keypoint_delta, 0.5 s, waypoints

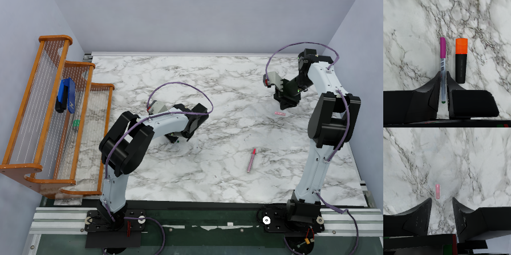R 365 883 609, -39 91 10, 16 -5 99, 45. L -107 920 493, -58 68 44, 56 -5 83, 11. Camera 951, 0 87 49, 100 0 0

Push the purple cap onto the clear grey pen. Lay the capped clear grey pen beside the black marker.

R508511498508502486515508494 L490512496478488488491484506
